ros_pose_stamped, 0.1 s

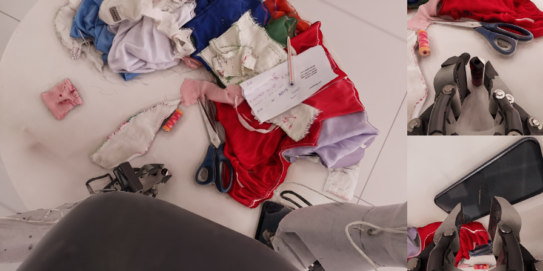R 237 -175 43, 0 0 -100, -91 42 0, 33. L 249 129 39, 82 -52 -22, -53 -85 1, 17. Camera 192 -1 1118, 16 8 -98, 42 -91 0
right_pose: {position: {x: 0.2371, y: -0.1752, z: 0.0434}, orientation: {x: -0.539, y: 0.842, z: 0.001, w: 0.002}}
right_gripper: {position: 0.0329}
left_pose: {position: {x: 0.2495, y: 0.1286, z: 0.0386}, orientation: {x: 0.752, y: -0.215, z: 0.599, w: 0.175}}
left_gripper: {position: 0.0169}

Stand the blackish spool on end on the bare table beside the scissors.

right_pose: {position: {x: 0.2371, y: -0.1752, z: 0.0434}, orientation: {x: -0.538, y: 0.843, z: 0.001, w: 0.002}}
right_gripper: {position: 0.0324}
left_pose: {position: {x: 0.2494, y: 0.1285, z: 0.0383}, orientation: {x: 0.752, y: -0.216, z: 0.598, w: 0.175}}
left_gripper: {position: 0.0375}
